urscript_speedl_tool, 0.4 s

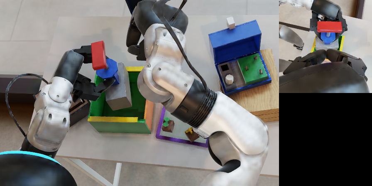R -150 604 378, -64 76 -9, -13 1 99, 0, tips -18 87 123, -17 91 119, -51 43 53. L -218 689 375, 81 58 10, -12 0 99, 19, tips 19 69 125, 15 90 124, 47 33 51. Camera 854, -20 88 42, 97 23 0

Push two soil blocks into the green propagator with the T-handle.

speedl(in_tool([0.033, 0.008, 0.044, 0.01, 0.01, 0.00]), a=5) # right
rq_move(255) # right
set_thumb([0.000, 0.000, 0.000]) # right
set_index([0.000, 0.000, 0.000]) # right
set_middle([0.000, 0.000, 0.000]) # right
speedl(in_tool([0.066, 0.000, 0.068, 0.00, 0.02, 0.02]), a=5) # left
rq_move(255) # left
set_thumb([0.000, 0.000, 0.000]) # left
set_index([0.000, 0.000, 0.000]) # left
set_middle([0.000, 0.000, 0.000]) # left
